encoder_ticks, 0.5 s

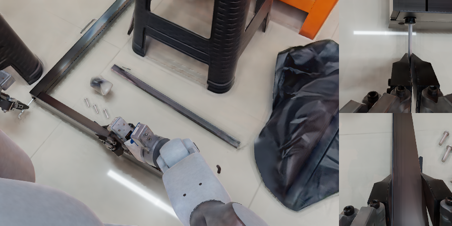R joints -32 63 -60 60 24 23 -32, 273 86 47, -10 86 -50, 99 12 0, 28. L joints 95 -28 6 -101 -76 1 -21, 197 324 39, 41 -11 -90, 10 -98 16, 3. Camera 83 -309 951, 35 27 -89, 61 -79 0
1683,2770,1371,2729,2316,2304,1689,28,3123,1724,2111,898,1188,2061,1810,3

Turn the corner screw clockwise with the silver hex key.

1683,2770,1371,2729,2316,2304,1689,0,3026,1602,2169,842,1258,2236,1439,0
